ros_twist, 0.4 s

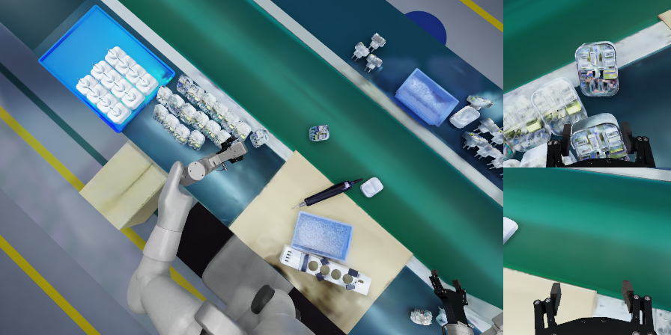R 460 -328 176, 77 23 -60, 26 -97 -3, 71. L 366 498 62, 72 -11 -69, -34 -92 -21, 60. Camera 273 351 916, 8 6 -100, 65 -76 0

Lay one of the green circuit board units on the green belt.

right_twist: {linear: {x: 0.000, y: 0.000, z: 0.000}, angular: {x: 0.00, y: 0.00, z: 0.00}}
right_gripper: {position: 0.071}
left_twist: {linear: {x: -0.001, y: -0.015, z: 0.025}, angular: {x: -0.01, y: 0.01, z: 0.00}}
left_gripper: {position: 0.019}
